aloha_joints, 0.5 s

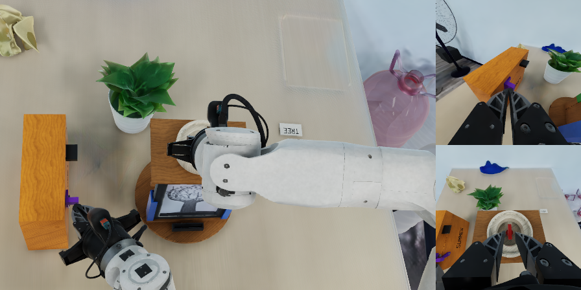R joints 28 -70 -19 -105 167 1 -75, 461 3 282, 55 -4 -83, -6 -100 1, 19. L joints 104 -87 -69 -132 -28 43 69, 392 222 164, 75 44 -50, 51 -86 0, 0. Camera 11 193 1170, 45 -21 -87, -9 -98 19
[1.809, -1.521, -1.203, -2.308, -0.480, 0.759, 1.200, 0.00, 0.487, -1.214, -0.325, -1.828, 2.923, 0.009, -1.308, 0.24]

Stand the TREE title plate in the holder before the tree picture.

[1.829, -1.523, -1.179, -2.334, -0.471, 0.761, 1.221, 0.00, 0.487, -1.214, -0.325, -1.828, 2.923, 0.009, -1.308, 0.25]
